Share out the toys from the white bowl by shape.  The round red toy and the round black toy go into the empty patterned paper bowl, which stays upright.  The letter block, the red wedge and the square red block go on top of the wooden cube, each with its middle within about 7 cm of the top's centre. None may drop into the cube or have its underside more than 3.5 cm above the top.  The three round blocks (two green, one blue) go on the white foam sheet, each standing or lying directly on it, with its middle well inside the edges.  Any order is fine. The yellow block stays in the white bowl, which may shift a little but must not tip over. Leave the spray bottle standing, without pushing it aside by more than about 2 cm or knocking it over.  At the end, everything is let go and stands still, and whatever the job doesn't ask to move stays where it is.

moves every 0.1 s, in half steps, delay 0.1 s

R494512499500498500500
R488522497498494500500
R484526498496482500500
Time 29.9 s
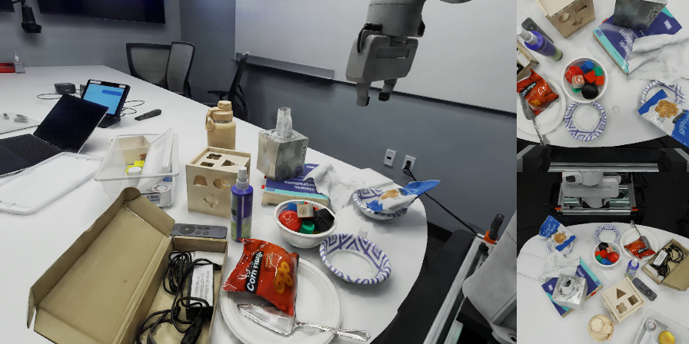C526 R560527395501600499572500570078e641442314

R483532496494470499500
R481536496492456499500
R479538496488450499500
R479542496488446499500
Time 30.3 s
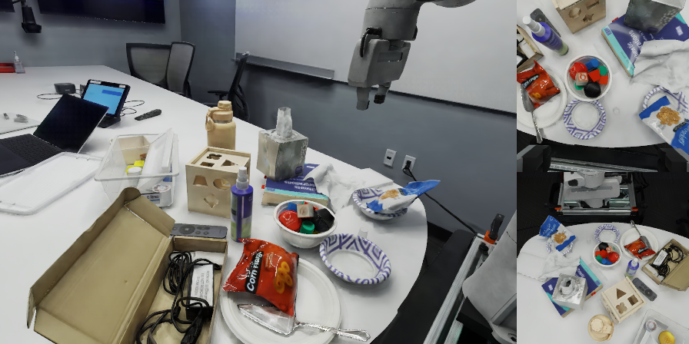C526 R559529395501600498559501581078e640441317

R478542499488444497500
R474546501488444497466
R472548501488442497466
R468550504489442495482
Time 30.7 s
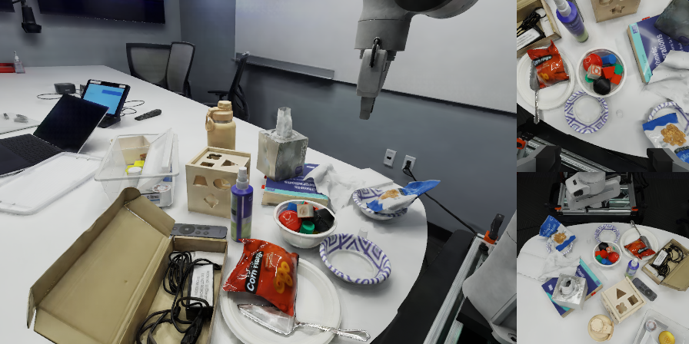C526 R557534394502600492535507594040e638439323

R468552506489442495500
R465556508489442495507
R465558510489442495500
R463560510490442497500
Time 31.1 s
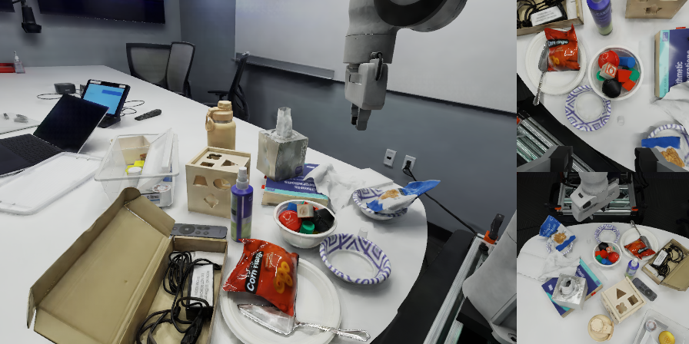C526 R554540393505599489511511599045e634437329

R463560512488442497500
R463562510488442499500
R461562511486444502500
R459564511484444504500
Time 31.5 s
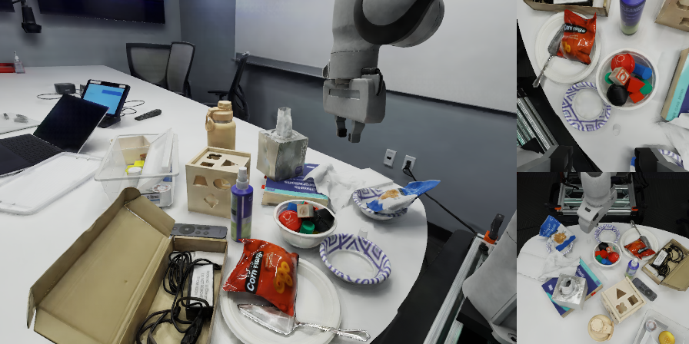C526 R550547394508599486482516597045e626435337

R457566509482446504500
R455568507482446504500
R453570508482446504500
R453570508483446506500
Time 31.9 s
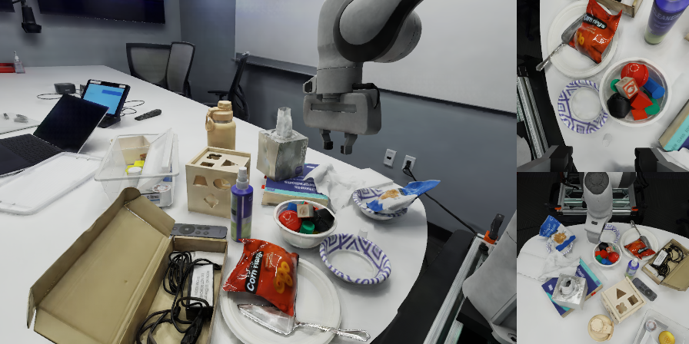C526 R546555395511598481455521587045e616435343

R453568510483446506500
R457564509483448506500
R461560511482448504500
R465554508483448506500
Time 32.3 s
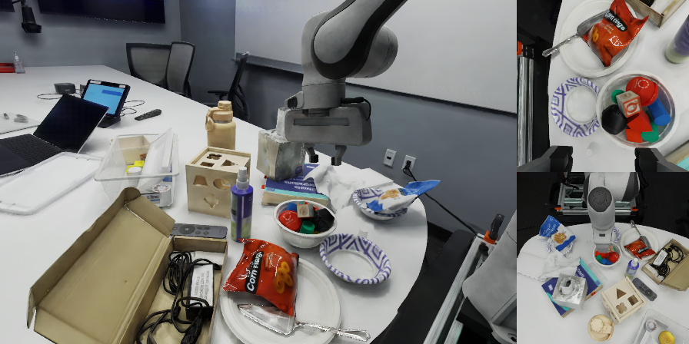C526 R541563396514596477430526567045e604436349

R466550506483446506500
R468550504486460504500
R470548502490472501500
R471544497492484501500
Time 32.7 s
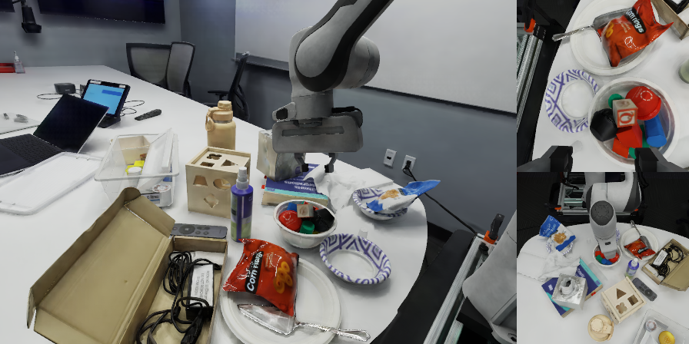C526 R538569397517595475417528548045e596439353

R473540497494488501500
R475536497494492501500
R478534499496492502500
R478532499496494502500
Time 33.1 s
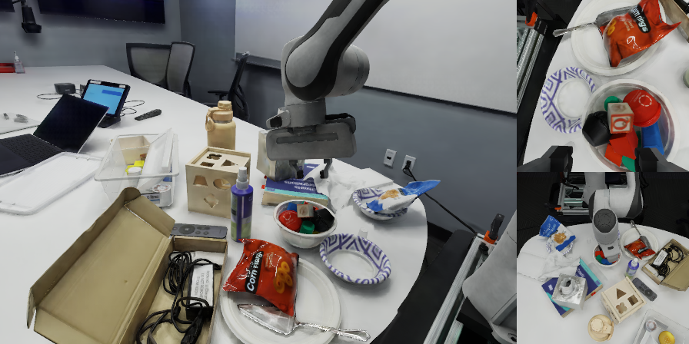C526 R536572397518595474415529544045e592440355

R478534499496494502500
R480530498496496502500
R484526498
R486520498
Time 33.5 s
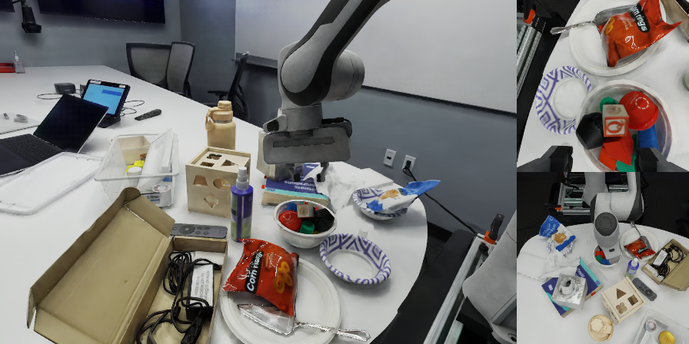C526 R534574397519595474414529542045e589441356

R488518497
R488514497
R488514497
R490514497
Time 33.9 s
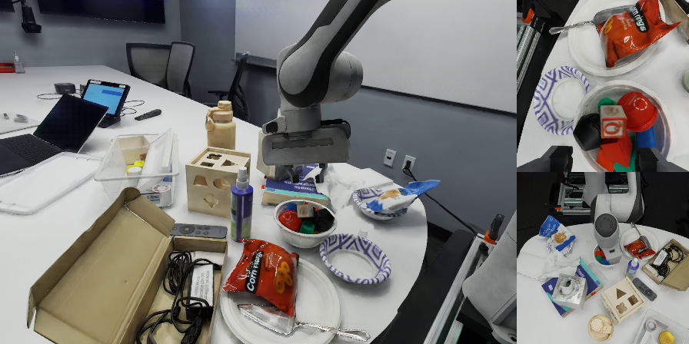C526 R534575397518595473414528542045e588442356

R494512499
R496508498
hold
hold
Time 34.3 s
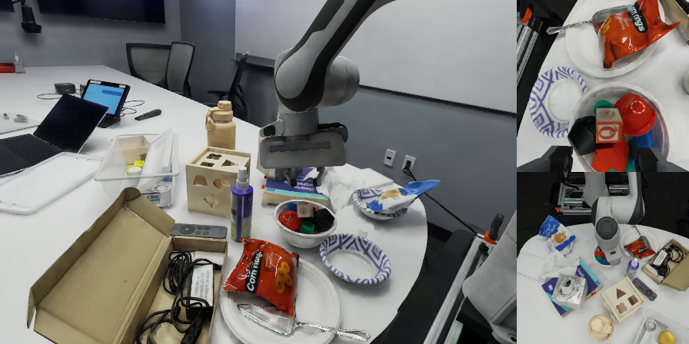C526 R533577397518594473413529541045e586443357

R502496500
R502496500
R502496500
R502496500
R502496500
R502496500
R502496500
R502496500
R499516492492502503500
R494536485487506508500
R496536486489504505500
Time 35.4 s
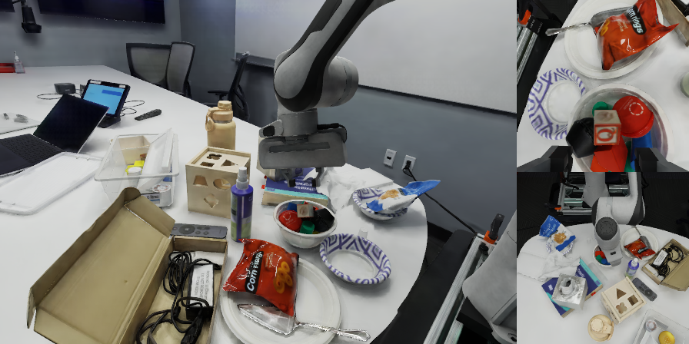C526 R532577396516594471413528541045e585443357

R505550487494502501500
R509554489
R509554487
R509550487
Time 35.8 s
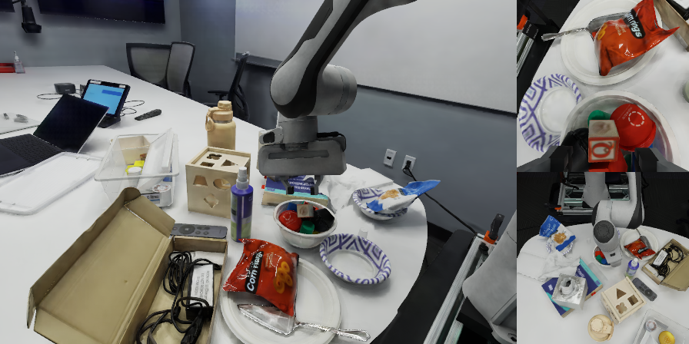C526 R532582394514594467413528542045e583445358

R509544489
R509538491
R509534493
R509530493
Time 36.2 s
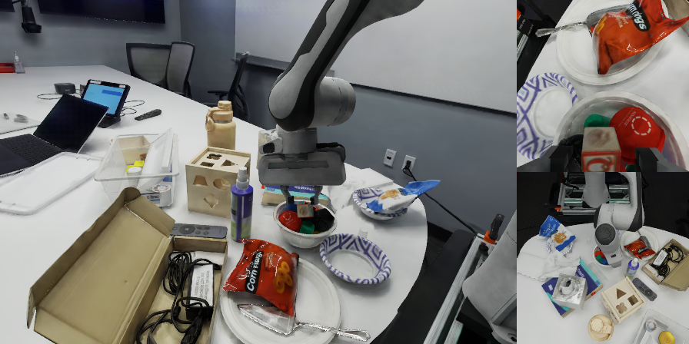C526 R532587393515593467413528542045e579447359

R509526493
R511520495
R515516494
R513514494
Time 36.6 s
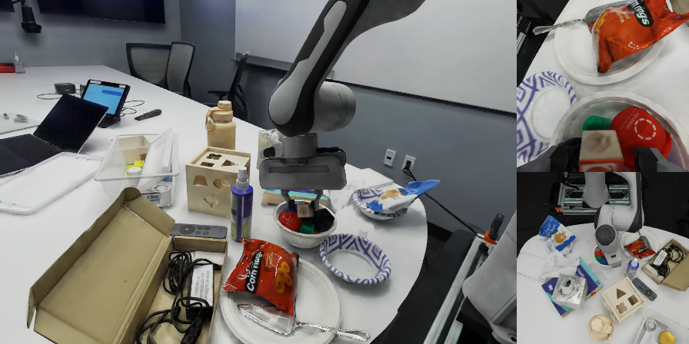C526 R533589392515593467413528542045e578448360

R512512497
R508510497
R506510497
R506510497
R506510497
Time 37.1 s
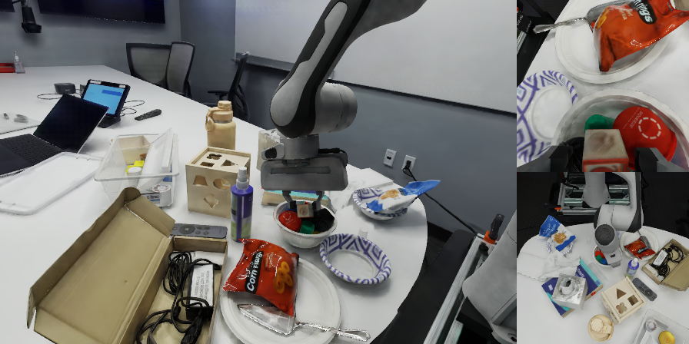C526 R533590392515593467414528542045e578448360

R506508497
R506508497
R502506500
hold
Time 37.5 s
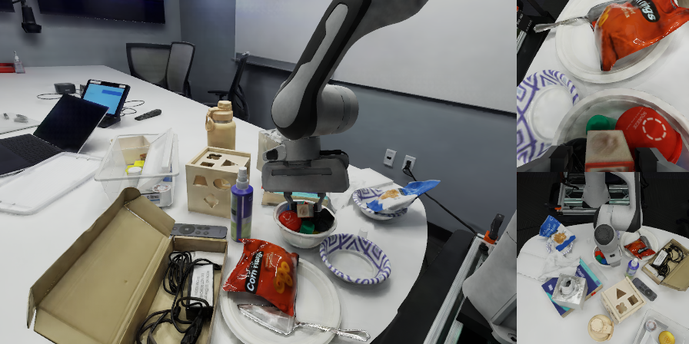C526 R534591392515593467414528542045e579448361

hold
hold
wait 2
R498498500500500500494
R498498500500500500494
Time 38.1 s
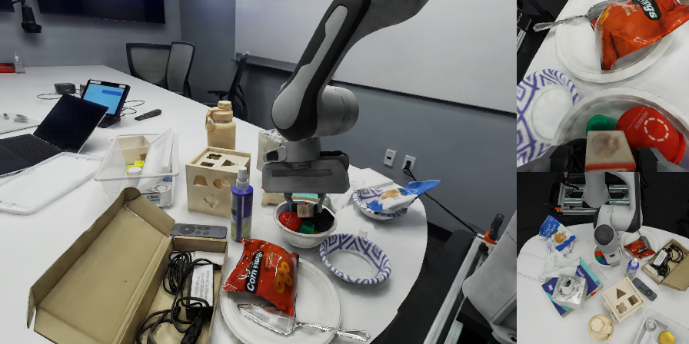C526 R534591391515593467414528541042e578448361

R498498500500500500489
R498498500500500500489
R498498500500500500489
R498498500500500500489
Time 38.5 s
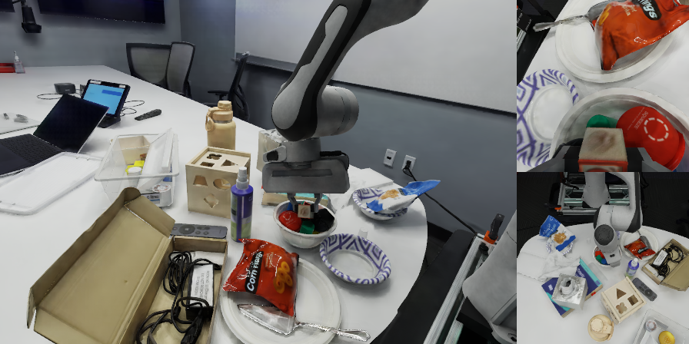C526 R534591391515593467414528541028e578448361

R498498500500500500494
R498498500500500500494
R500482500500500500494
R500464500500500500504
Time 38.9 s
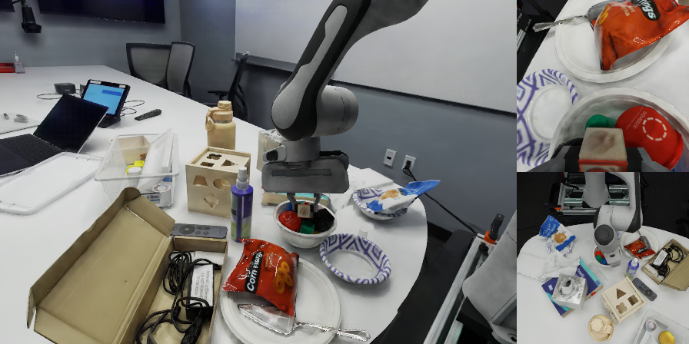C526 R534591392515593467413528542028e579448361

R500444498
R504424498
R508404497
R512392499
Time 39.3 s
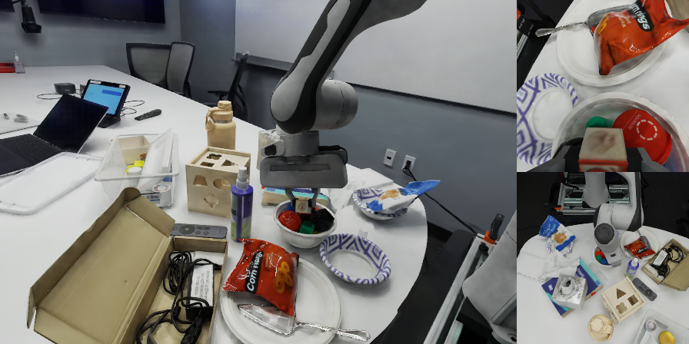C526 R532587392513593466413527541028e581446360

R516414498
R518442496
R522468495503502494500
R525486493503502492500
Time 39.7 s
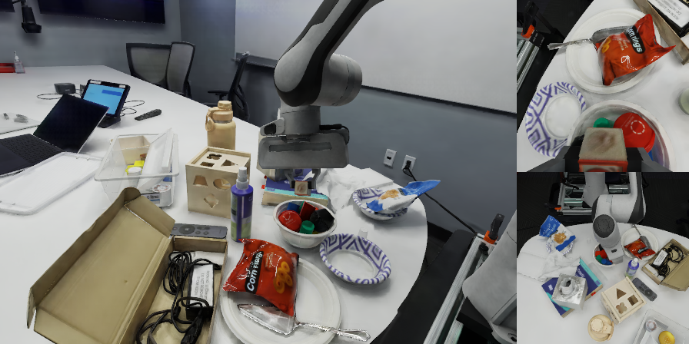C526 R531576392511593466412525541028e588442356

R527492493503502492500
R526492495503500492500
R522490495501500494500
R514488496
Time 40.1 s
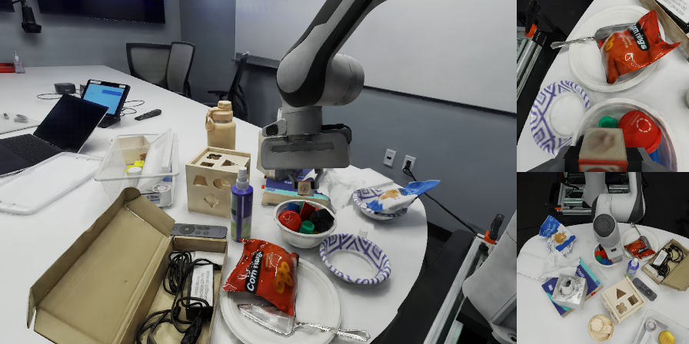C526 R533576392514593466413528541028e589442356

R506488497
R502492498
R500496498
hold
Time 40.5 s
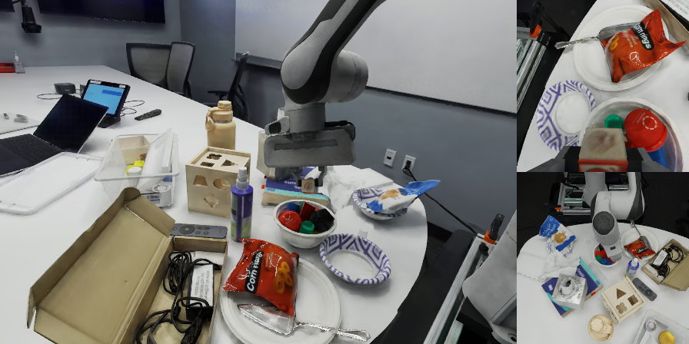C526 R534574392514593467414528542028e590441355

R498504498
R498504500
R498504500
R498504502
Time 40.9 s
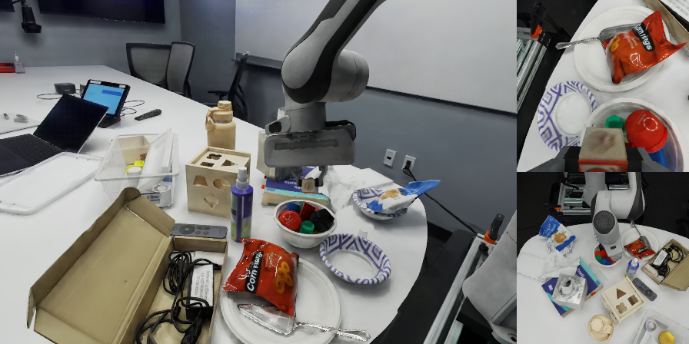C526 R534574391514593467413528541028e591441355

R498504502
R498504502
R498504502
R498504502
R486504514
R475502527
R459502545510496503500
R448504558521492504500
R436506572527488503500
R427510577529488505500
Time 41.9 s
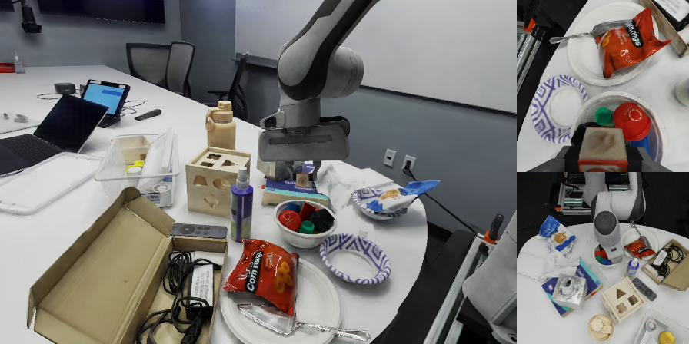C526 R531572397514595472412525541028e589441356

R423512578529488505500
R421514580527488505500
R419516582527488505500
R417518584527488505500
